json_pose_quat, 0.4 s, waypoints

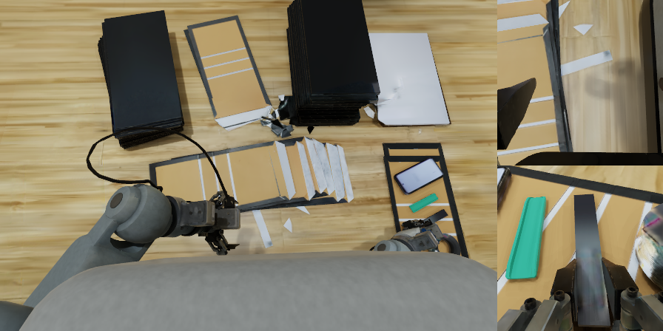R 154 -613 18, 33 -75 -58, -92 -40 0, 22. L 159 25 244, 0 -54 -84, -100 0 -1, 101. Camera 96 24 946, 30 -4 -95, -4 -100 3
{"right": {"position": [0.154, -0.613, 0.018], "rotation": [0.252, 0.744, -0.485, 0.385], "gripper": 0.022}, "left": {"position": [0.159, 0.025, 0.244], "rotation": [0.199, 0.677, -0.679, 0.203], "gripper": 0.101}}

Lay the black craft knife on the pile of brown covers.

{"right": {"position": [0.154, -0.612, 0.018], "rotation": [0.250, 0.743, -0.486, 0.386], "gripper": 0.043}}
